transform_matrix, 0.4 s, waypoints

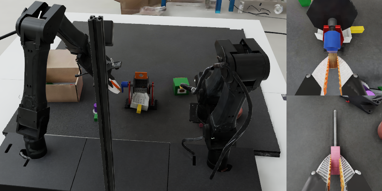R 230 -252 17, 51 0 -86, 0 -100 0, 16. L 328 72 71, 2 -66 -75, -100 -1 -2, 15. Camera -727 -118 813, 81 7 -59, 8 -100 0
right matrix: 0.862 0.003 0.507 0.230 0.005 -1.000 -0.002 -0.252 0.507 0.004 -0.862 0.017; gripper: 0.016
left matrix: -0.001 -1.000 0.020 0.328 -0.748 -0.012 -0.664 0.072 0.664 -0.015 -0.747 0.071; gripper: 0.015

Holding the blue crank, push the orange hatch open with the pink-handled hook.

right matrix: 0.858 0.013 0.514 0.227 0.006 -1.000 0.016 -0.250 0.514 -0.011 -0.858 0.014; gripper: 0.036
left gripper: 0.000
